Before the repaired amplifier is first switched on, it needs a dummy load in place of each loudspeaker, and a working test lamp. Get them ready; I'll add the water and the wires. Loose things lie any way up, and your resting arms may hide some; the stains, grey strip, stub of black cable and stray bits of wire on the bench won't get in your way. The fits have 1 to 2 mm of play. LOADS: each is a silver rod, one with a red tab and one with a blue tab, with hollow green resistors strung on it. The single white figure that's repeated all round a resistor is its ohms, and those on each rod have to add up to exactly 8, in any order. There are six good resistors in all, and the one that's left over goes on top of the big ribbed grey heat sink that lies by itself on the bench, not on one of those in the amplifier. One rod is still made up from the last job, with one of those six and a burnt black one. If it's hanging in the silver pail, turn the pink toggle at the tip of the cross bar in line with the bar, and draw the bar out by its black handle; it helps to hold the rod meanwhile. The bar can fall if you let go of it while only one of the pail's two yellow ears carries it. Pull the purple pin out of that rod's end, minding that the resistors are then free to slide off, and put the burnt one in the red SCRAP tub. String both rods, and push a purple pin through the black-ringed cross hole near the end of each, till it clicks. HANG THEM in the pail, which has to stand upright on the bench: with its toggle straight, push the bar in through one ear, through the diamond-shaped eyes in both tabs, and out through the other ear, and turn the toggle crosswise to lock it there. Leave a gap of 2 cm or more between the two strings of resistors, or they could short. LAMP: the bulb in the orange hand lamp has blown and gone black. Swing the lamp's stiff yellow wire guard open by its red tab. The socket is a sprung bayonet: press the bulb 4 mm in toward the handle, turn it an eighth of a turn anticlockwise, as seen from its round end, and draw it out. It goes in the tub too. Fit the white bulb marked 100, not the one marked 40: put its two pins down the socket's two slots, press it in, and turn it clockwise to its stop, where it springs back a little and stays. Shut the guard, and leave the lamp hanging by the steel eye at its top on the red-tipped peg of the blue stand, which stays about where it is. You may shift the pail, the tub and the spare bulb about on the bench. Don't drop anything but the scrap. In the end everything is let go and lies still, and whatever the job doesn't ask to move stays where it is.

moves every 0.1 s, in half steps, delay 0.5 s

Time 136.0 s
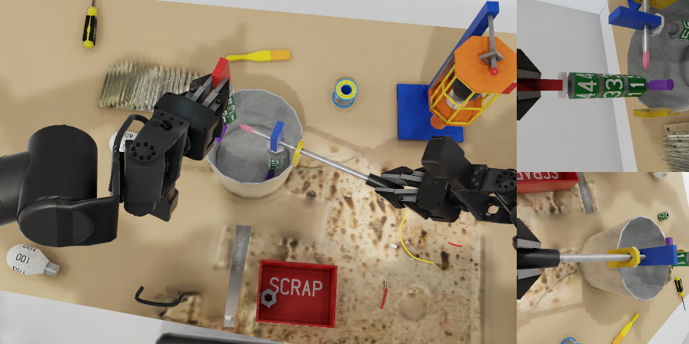C574 R557731313433570525540506592020e627673224 L491694339536551579409500541012e392664269

L505560493
L507548495
L507544493
L505528493
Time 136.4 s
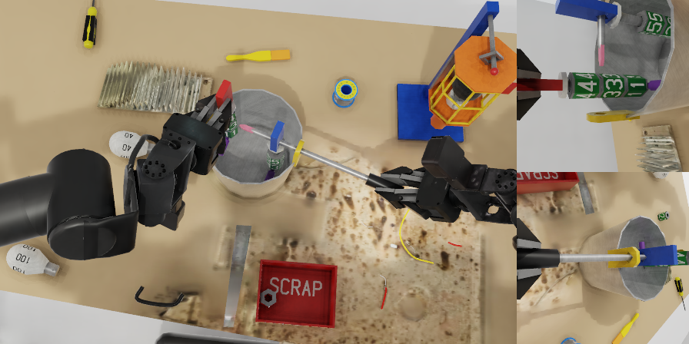C574 R557731313433570525540506592020e627673224 L490712339536551578409500541012e393671267

L503512495
L504502497
L504502497
L504502497
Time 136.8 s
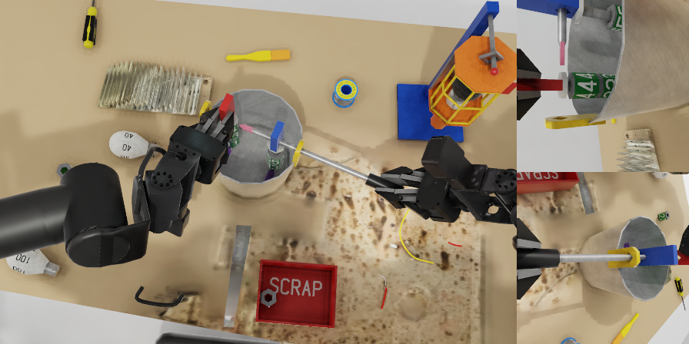C574 R557731313433570525540506592020e627673224 L491723339535551578409500541012e394675266

L504502497
L504502497
L504502497
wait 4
L507500495
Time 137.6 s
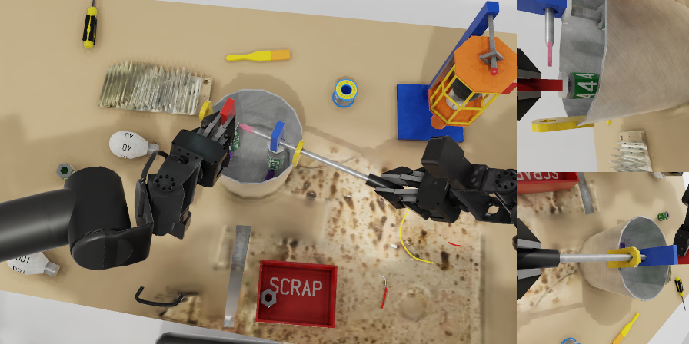C574 R557731313433570525540506592020e627673224 L491725339535552578409500541012e395677266

L515502491500496500490
L519502490
L522502490
L520500490
L520500490
L522498490
L526498487
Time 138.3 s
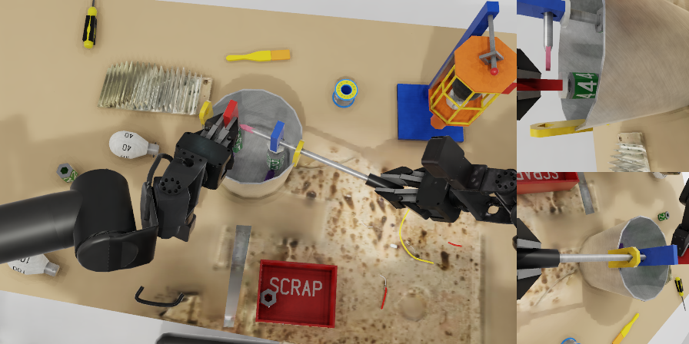C574 R557731313433570525540506592020e627673224 L493726338534552578408500540012e396678267

L519500490
L507500495
hold
hold
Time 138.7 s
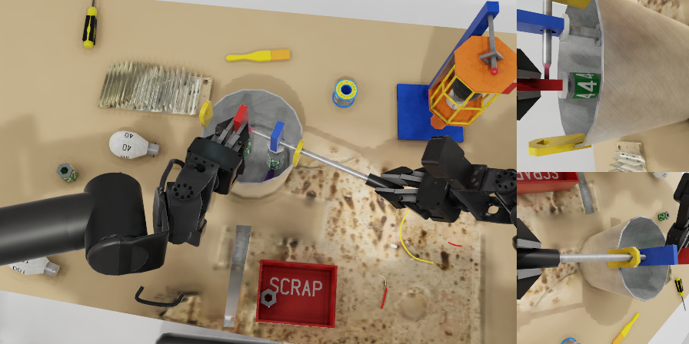C574 R557731313433570525540506592020e627673224 L497726336534552578408500540012e399679268

R487500505
R476500511
R466496515
R466494515
